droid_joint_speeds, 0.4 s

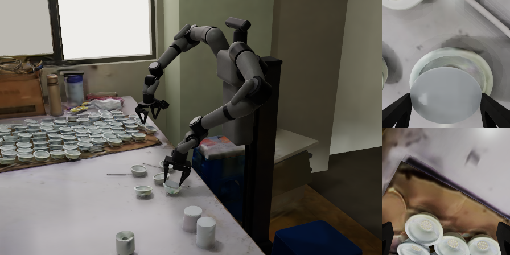R joints -60 82 -76 -119 -22 -7 -60, 329 -275 154, 0 0 -100, 79 61 0, 90. L joints -44 67 -79 -119 -24 36 -37, 371 216 54, 29 1 -96, -93 26 -28, 60. Camera 845 1693 849, -33 -88 -34, -94 35 0

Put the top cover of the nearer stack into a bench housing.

[0.00, 0.00, 0.00, 0.00, 0.00, 0.00, 0.00, 0.00, 0.03, -0.05, -0.01, 0.02, -0.02, 0.04, 0.02, 0.35]
